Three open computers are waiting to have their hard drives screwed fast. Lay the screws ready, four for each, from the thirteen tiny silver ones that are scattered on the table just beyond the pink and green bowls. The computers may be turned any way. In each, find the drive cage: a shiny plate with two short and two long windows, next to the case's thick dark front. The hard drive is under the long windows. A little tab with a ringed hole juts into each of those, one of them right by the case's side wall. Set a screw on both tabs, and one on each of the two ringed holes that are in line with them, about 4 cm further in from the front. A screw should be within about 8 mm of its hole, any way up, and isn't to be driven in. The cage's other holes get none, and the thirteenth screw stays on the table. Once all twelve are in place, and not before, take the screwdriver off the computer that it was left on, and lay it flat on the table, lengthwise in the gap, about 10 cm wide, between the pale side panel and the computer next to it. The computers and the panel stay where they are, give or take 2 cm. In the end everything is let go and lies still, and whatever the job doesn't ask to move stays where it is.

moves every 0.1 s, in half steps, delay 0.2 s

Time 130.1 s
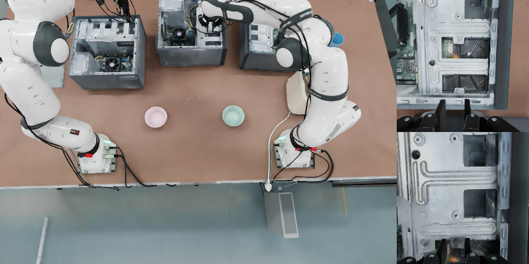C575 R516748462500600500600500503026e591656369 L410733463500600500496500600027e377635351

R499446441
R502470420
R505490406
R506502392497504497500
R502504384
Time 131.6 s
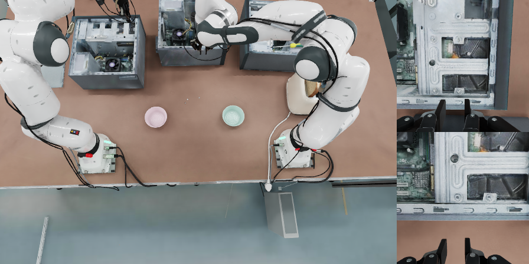C575 R506747420500600499600500505026e594638350 L410733463500600500496500600027e377635351

R507550412
R507548412
R507546412
R507546412
R507546413
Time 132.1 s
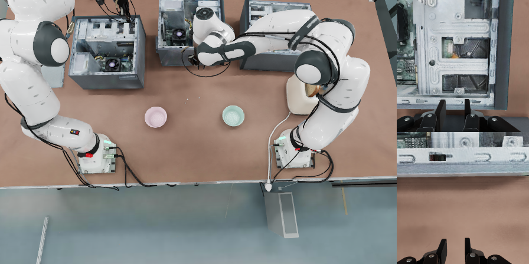C575 R504760405500600498600500505026e593637347 L410733463500600500496500600027e377635351

R506546415505502498500
R507548418505502498500
R507550420507500498500
R505554425507500498500
R504554434507500498500
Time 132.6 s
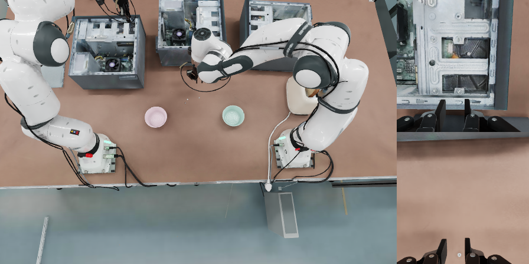C575 R502770390499600497600501503026e590637345 L410733463500600500496500600027e377635351

R505548449505500498500
R505546466
R507542481
R508540490505498498500
R507536492505498498500
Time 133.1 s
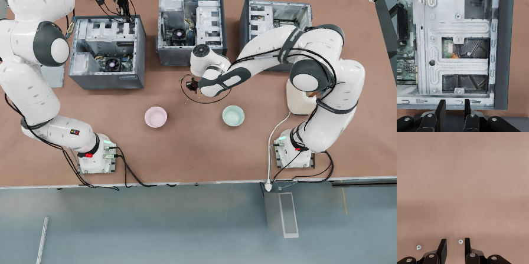C575 R501778381499600498600501503026e587638344 L410733463500600500496500600027e377635351

R507530492505498498500
R505526491507500498500
R505518493507500498500
R506512496507500498500
R508508496505498498500
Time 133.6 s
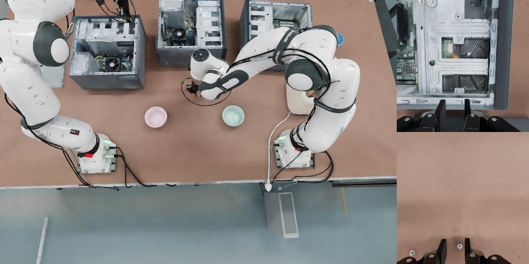C575 R501784380499600498600501503026e585641345 L410733463500600500496500600027e377635351

R509504499505498498500
R509504499505498498500
R509508499505498498500
R507512498
R506514496
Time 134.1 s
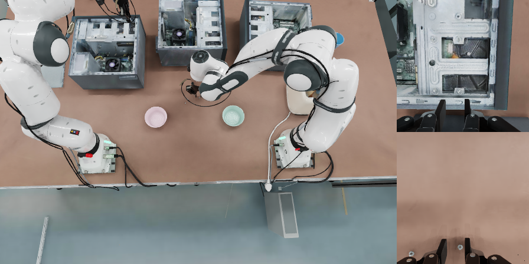C575 R502784380500600499600500504026e584641345 L410733463500600500496500600027e377635351

R503516497
R503512497
R503508497
R503504499
hold
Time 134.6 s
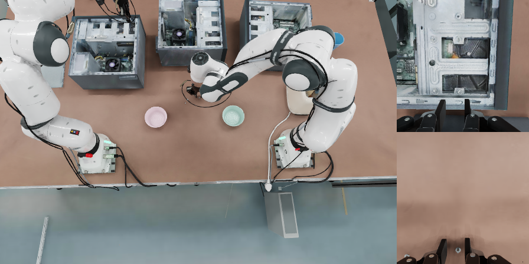C575 R502786380500600499600500504026e584642346 L410733463500600500496500600027e377635351

hold
hold
hold
hold
hold
